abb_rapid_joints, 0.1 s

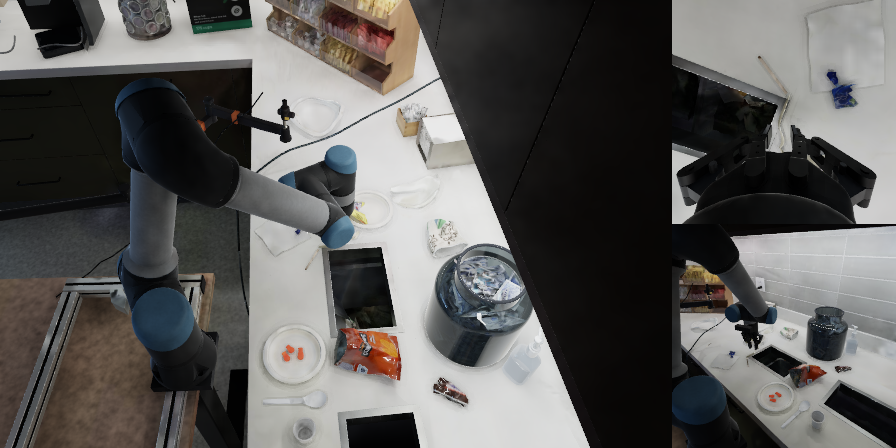R joints -153 -72 119 -137 -90 -177, 383 342 49, 0 0 -100, -40 92 0, 30. Camera 327 -510 1128, 4 64 -77, 100 -4 1
MoveAbsJ [-153.4,-72.2,119.4,-137.1,-90.0,-176.8], vmax, fine, tool0;
g_MoveTo 30.4;

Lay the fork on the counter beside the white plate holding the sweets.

MoveAbsJ [-153.6,-69.5,120.9,-141.2,-90.0,-176.5], vmax, fine, tool0;
g_MoveTo 30.3;
